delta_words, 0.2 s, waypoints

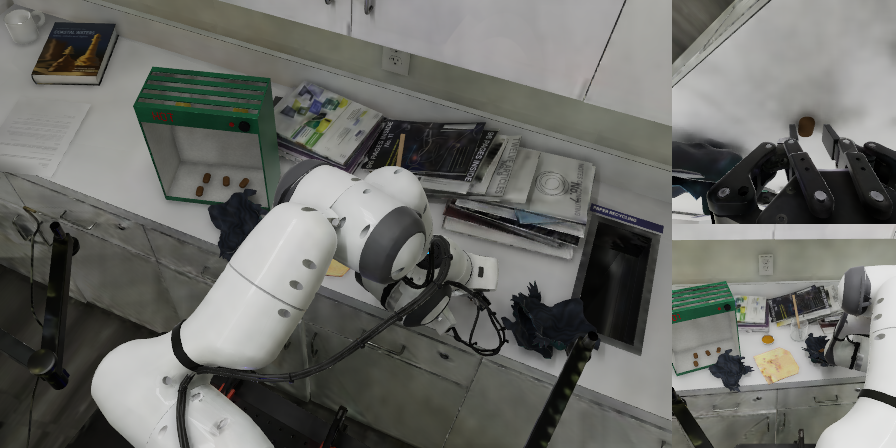R 311 1208 707, 42 87 26, -52 -1 85, 33. Camera 1227, 0 80 60, 100 0 0

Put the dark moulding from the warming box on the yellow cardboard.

R left 3 up 17 near 1 tipaway 0 open 1
